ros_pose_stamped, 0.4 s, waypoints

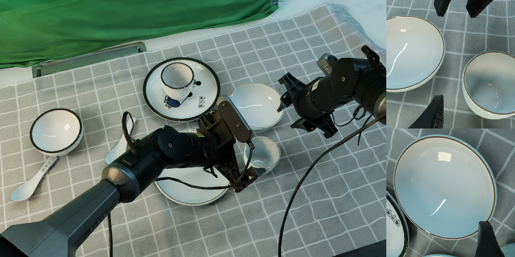R 343 -274 103, 31 15 -94, -84 -43 -34, 37. L 284 -150 123, 14 -75 -65, -98 -18 0, 99. Camera 11 26 766, 47 -13 -88, -26 -97 0
right_pose: {position: {x: 0.3428, y: -0.2740, z: 0.1030}, orientation: {x: -0.841, y: 0.513, z: -0.092, w: 0.148}}
right_gripper: {position: 0.0370}
left_pose: {position: {x: 0.2844, y: -0.1501, z: 0.1226}, orientation: {x: 0.696, y: -0.583, z: 0.322, w: 0.268}}
left_gripper: {position: 0.0992}

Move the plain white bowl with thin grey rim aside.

right_pose: {position: {x: 0.3436, y: -0.2752, z: 0.1023}, orientation: {x: -0.839, y: 0.516, z: -0.092, w: 0.146}}
right_gripper: {position: 0.0364}
left_pose: {position: {x: 0.2828, y: -0.1573, z: 0.1246}, orientation: {x: 0.688, y: -0.590, z: 0.319, w: 0.277}}
